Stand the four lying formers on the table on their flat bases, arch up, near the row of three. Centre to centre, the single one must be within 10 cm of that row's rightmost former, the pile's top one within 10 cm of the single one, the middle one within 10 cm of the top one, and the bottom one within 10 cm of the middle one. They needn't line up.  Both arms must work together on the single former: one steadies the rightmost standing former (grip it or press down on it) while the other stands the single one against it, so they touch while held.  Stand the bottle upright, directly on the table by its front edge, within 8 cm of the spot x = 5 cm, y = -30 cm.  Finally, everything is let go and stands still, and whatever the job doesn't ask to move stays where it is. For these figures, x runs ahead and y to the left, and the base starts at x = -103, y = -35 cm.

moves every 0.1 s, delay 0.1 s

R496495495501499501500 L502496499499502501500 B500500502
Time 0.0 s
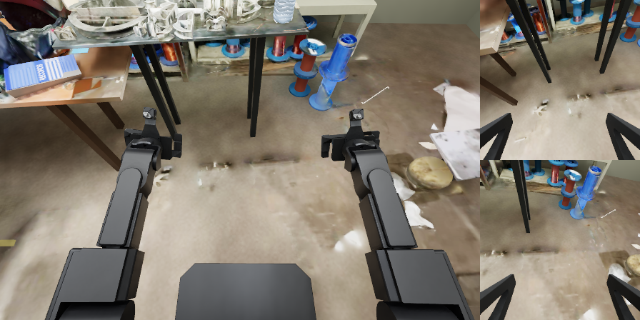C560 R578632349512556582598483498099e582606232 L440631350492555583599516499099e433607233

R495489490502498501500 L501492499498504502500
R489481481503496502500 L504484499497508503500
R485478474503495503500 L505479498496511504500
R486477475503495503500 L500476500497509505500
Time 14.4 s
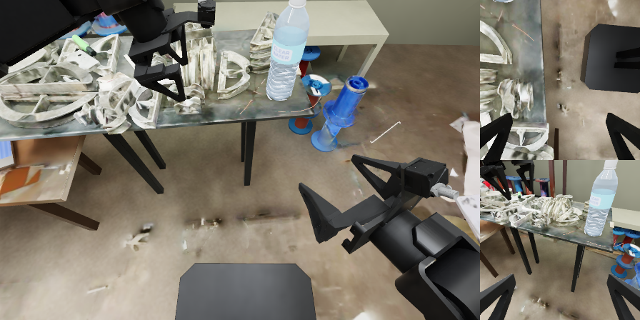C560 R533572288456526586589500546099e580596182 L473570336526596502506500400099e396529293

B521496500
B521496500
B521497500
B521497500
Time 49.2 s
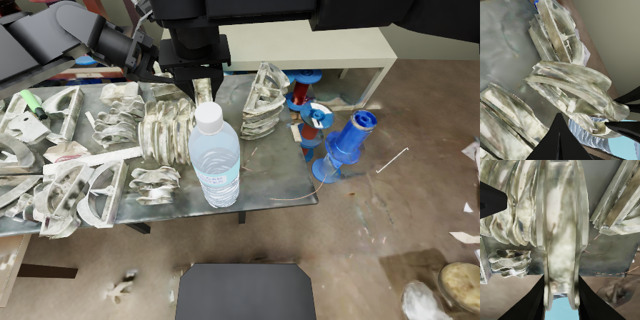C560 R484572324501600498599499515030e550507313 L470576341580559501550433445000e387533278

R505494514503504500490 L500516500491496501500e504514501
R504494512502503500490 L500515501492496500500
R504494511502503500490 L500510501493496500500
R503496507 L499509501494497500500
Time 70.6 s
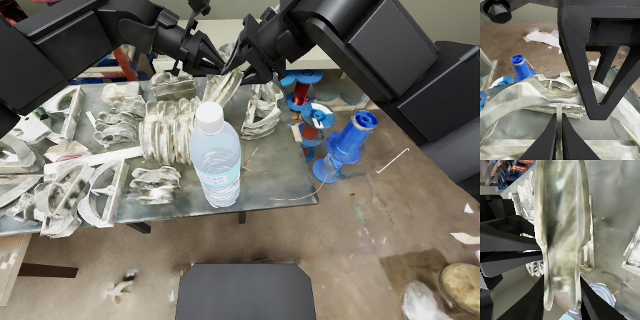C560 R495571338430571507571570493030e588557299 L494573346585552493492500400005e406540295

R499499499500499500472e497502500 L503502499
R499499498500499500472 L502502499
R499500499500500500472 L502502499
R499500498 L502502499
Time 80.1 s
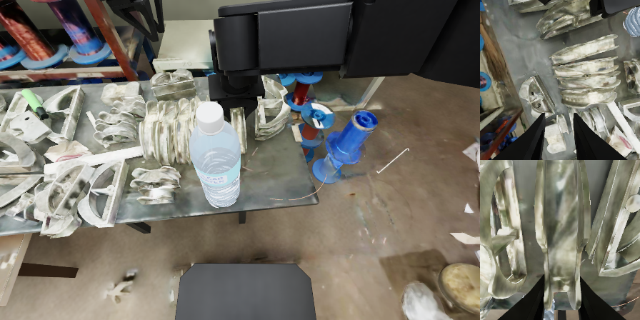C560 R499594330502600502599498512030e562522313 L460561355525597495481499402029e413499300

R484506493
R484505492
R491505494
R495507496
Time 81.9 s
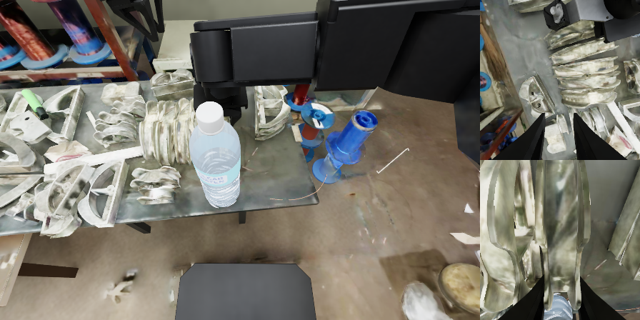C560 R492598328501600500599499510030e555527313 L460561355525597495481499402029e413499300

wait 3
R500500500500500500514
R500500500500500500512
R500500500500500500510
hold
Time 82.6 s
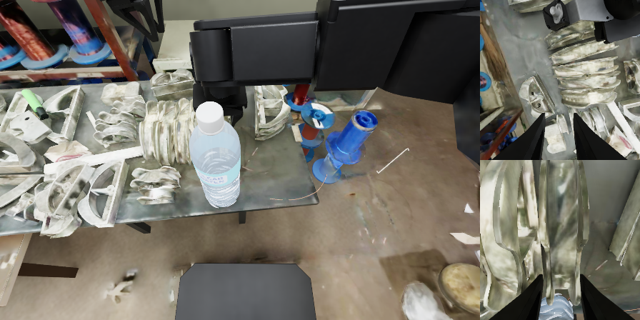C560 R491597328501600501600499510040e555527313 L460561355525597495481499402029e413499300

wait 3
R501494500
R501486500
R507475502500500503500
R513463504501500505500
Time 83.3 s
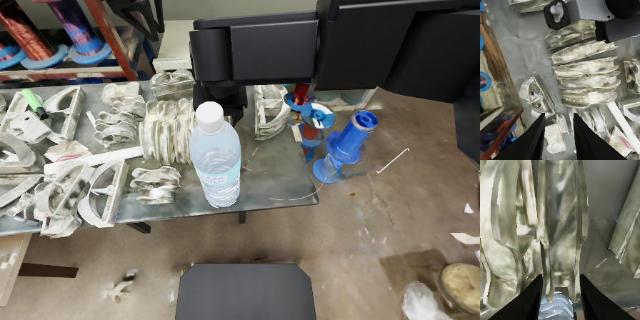C560 R491595327500600500599500511040e557525313 L460561355525597495481499402029e413499300

R515469506501501505500
R524475508501501507527
R528479504499500510527
R534477505499501511516
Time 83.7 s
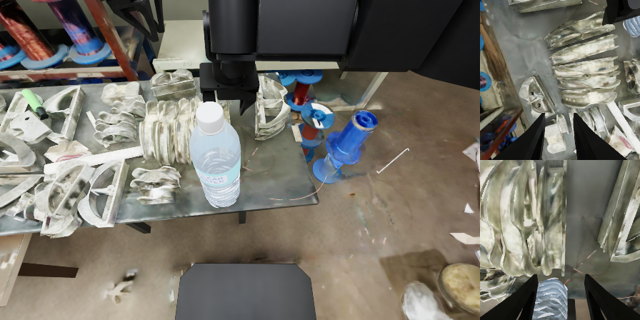C560 R497585329490599500599510511064e568521312 L460561355525597495481499402029e413499300

R536479507499502511500 L506502499500499500500
R533480504498501512500 L511504499
R535480504498502512500 L515505497500500500500
R538483505498502513500 L525508495500499500500
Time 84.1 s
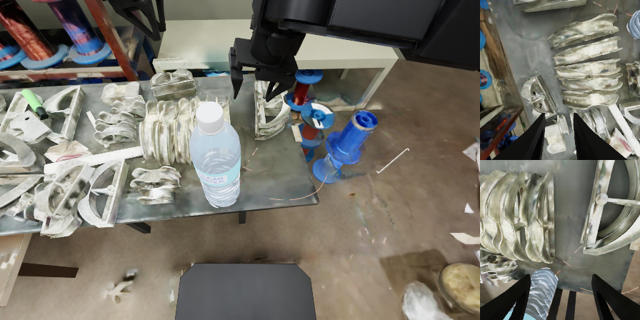C560 R510576332474597500596525510065e589521308 L462561356525597496485500401029e414499301

R537486503498501513500 L533511494499499500500
R538489503498502512500 L535513491499500500500
R537489503498502512500e544518472 L538516491498499500500
R537490504498502513500e541521470 L537518490498499500500
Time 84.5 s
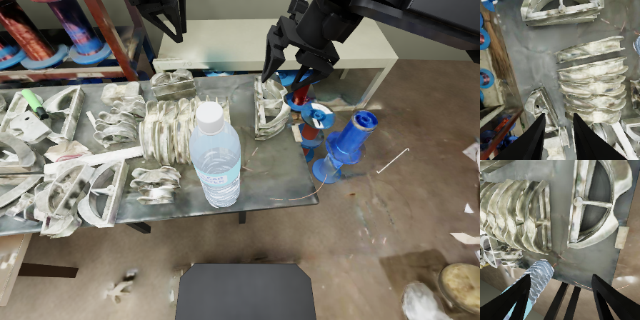C560 R522570334458591497590542509065e606524299 L474563356525597499490502401029e418500303

R537492505498503513500 L538518490498499500500
R539491505497503512500 L539517489498499500500
R540489508498503512500 L539517490498499500500
R540491509498504512500 L538517490498499500500
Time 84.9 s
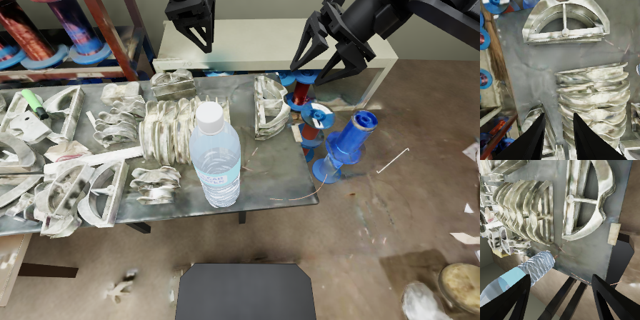C560 R533567334444583495582556510065e618530289 L487567356525597500495502400029e423502306

R537495508498505510500e522514474 L538519490498499500500
R531496506498504508500e516514478 L537520490498499500500
R525496506499503508500 L536519491498498500500
R519497505499503504500 L523514492
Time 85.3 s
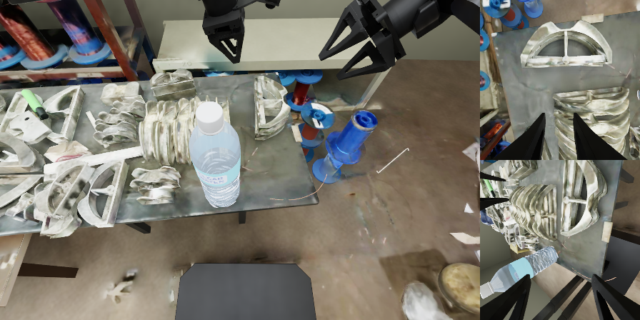C560 R544564336432573495573568508065e626534281 L503573354524597501500501400029e432505309

R515499504498503501500 L518513493e509514504
R508500501 L516513495499499499500e508514504
R507499502499502501500 L521515494498498498500
R507499502 L518511494
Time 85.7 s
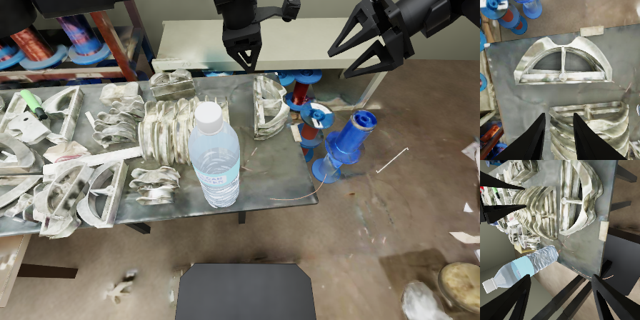C560 R546563337431572495572569506065e627534279 L509577352524597500501500400029e437509311

R508499501 L514509496
R508500501 L510508496
R507500501e503505495 L507509498499499500500
R507500501e502505496 L506508499
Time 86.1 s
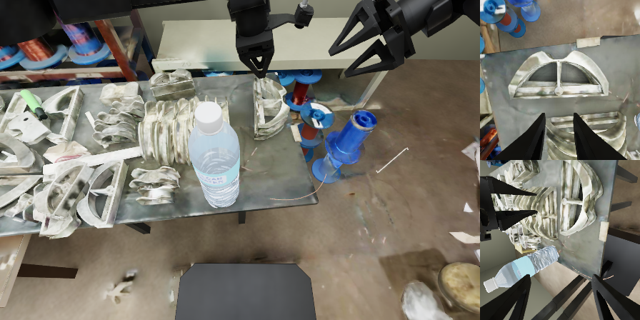C560 R546563337431572495571570506065e627534279 L513579351524597500501500400029e440510312

R505501501 L507508499
R504501500 L508509498500499500500
R503501500 L507509498
R503501500 L504507497
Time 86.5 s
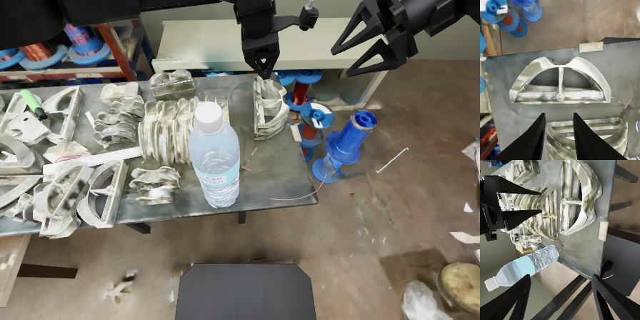C560 R547563337430572495571570506065e627535278 L516580352524597501502501400029e442511312

R503501500 L503506497
R502501500 L501505498
R502500501 L501505498
R501499500 L501505498
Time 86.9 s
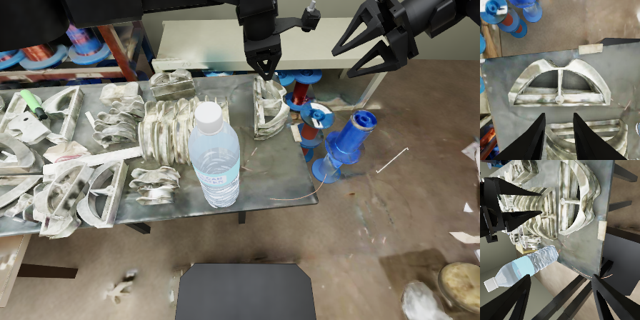C560 R548563337430572495572570505065e628535278 L516580351524597501502500400029e442511312

L500505498
L500504498
hold
hold
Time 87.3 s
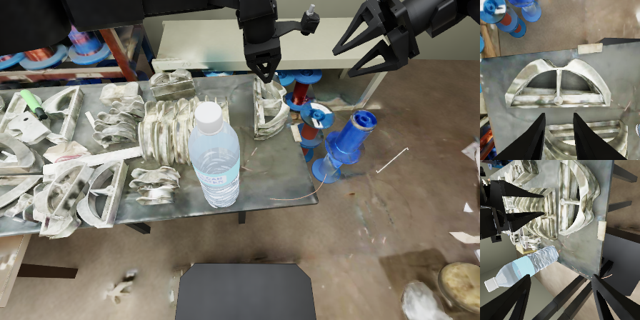C560 R548563337430572496571570505065e628535278 L516582351524597500502500400029e443512313

hold
L503510500
L506519502499499500500
L509530501
L509531502
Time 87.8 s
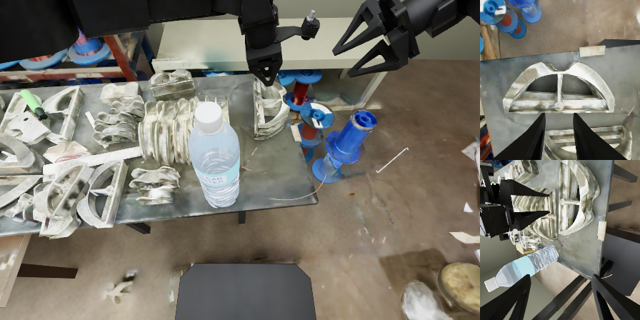C560 R548563337430572496571570505065e628535278 L519587351525597501502500400029e445515313

L506529502
L504522503
L502512502
L501509501e502509500
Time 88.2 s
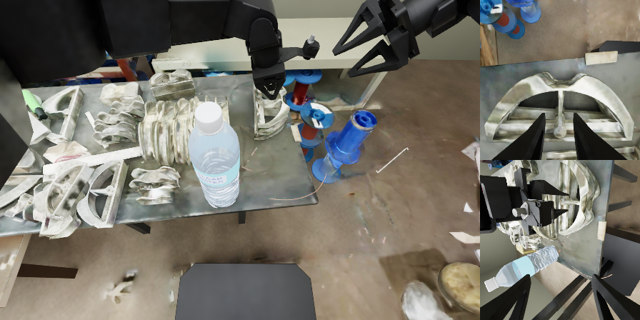C560 R548563337430572496571570505065e628535278 L521596352525597500503499400029e449521313

L501510502
L504512500
L504509500
L503506501
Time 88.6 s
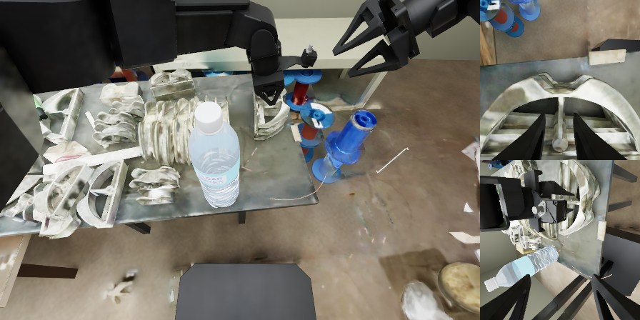C560 R548563337430572496571570505065e628535278 L522600352524597500503499400029e450524313

L501507501
L500506501
L501505501
L502505501
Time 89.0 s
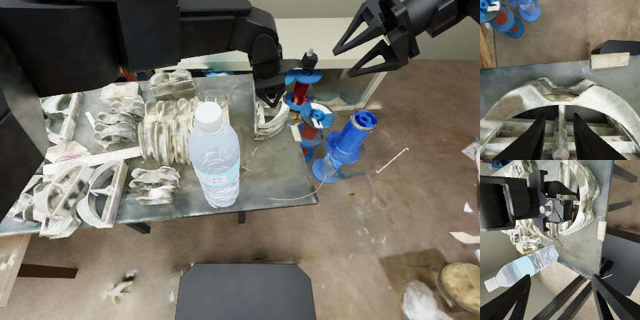C560 R548563337430572496571570505065e628535278 L522602352525597500503499400029e452525313

L501504501
L500502500
hold
hold
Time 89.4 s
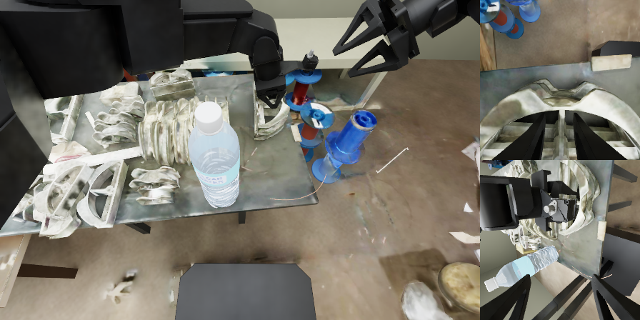C560 R548563337430572496571570505065e628535278 L523603352525597500503499400029e452526313

hold
L499500501501499500470
L500500501501500500470
L500500499500500500483
hold
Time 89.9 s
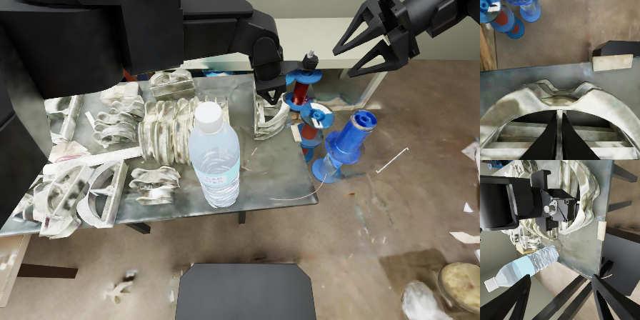C560 R548563337430572496571570505066e628535278 L523603352525597501503500400004e452526313

hold
hold
L498494500500500497496
L496487500500500495496
L493474500501500489496
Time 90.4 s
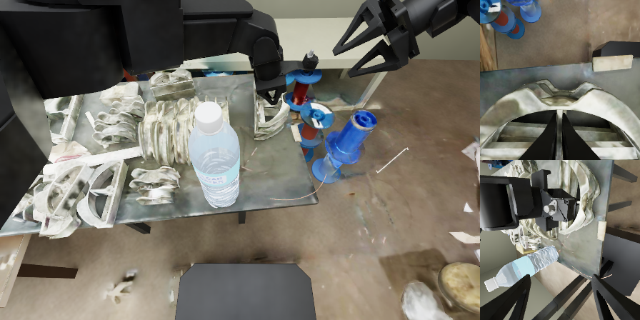C560 R548563337430572496571570505066e628535278 L523603352526596501504500400005e450526313

L490463500501500484496
L490467503501499488496
L490467504502499487496
L493465498502500482496
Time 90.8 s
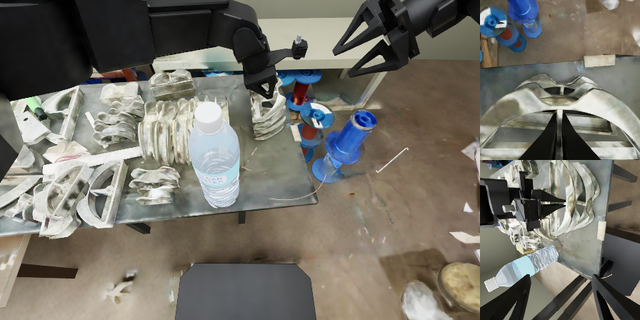C560 R548563337430572496571570505066e628535278 L520596351540591500504499400005e440525312

R498500500 L486465494502499480496
R496500500 L481471495502498480496e452510483
R483500500 L483475492502499480496e456515482
R470500500 L487477488501499480496
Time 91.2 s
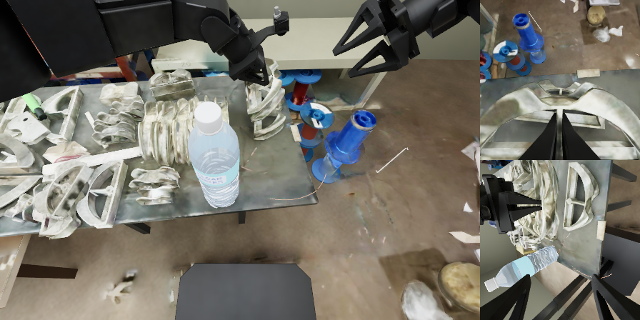C560 R548564338431572497572569502066e626536279 L515584350566575503506499400005e424527307

R456498497501496501500 L488477490502500483496
R451497496502496501500 L489476494502500485496
R454497497501497501500 L490478497502499487496
R455498496501496500500e472514522 L490483497502499490496
